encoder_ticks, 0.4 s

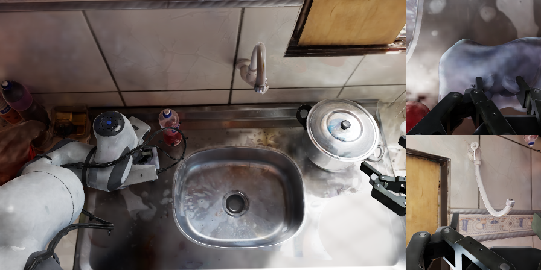R joints 19 -78 -30 -163 4 146 -39, 375 -320 524, 79 45 -42, -50 87 0, 88. L joints -2 14 -8 -136 7 151 -28, 497 217 69, 1 2 -100, -20 98 1, 42. Camera 189 7 1096, 37 -1 -93, -3 -100 0
2261,1156,1706,196,2099,3707,1607,88,2025,2212,1959,495,2124,3766,1729,42

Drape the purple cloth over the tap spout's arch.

2261,1156,1706,196,2099,3707,1607,88,2019,2027,1927,462,2066,3658,1764,3
